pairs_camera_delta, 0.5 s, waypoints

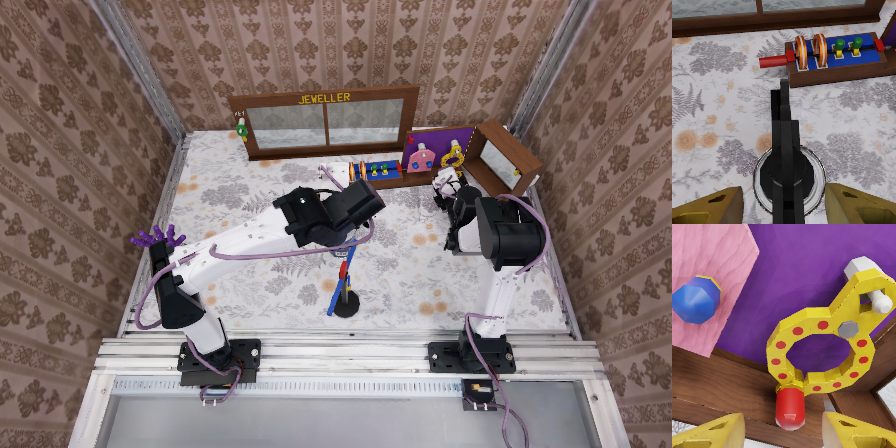R 327 -132 1059, 2 -75 66, 85 -34 -40, 33. L 0 -49 800, 5 -33 94, 100 0 -5, 34. Camera 947, -4 -50 -86

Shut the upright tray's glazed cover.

R: position x=-93 y=+21 z=-105 rotation rx=-17.1 ry=-19.3 rz=-23.8 grip=+1 | L: position x=+0 y=+0 z=+0 rotation rx=+0.0 ry=-0.1 rz=+0.0 grip=-1
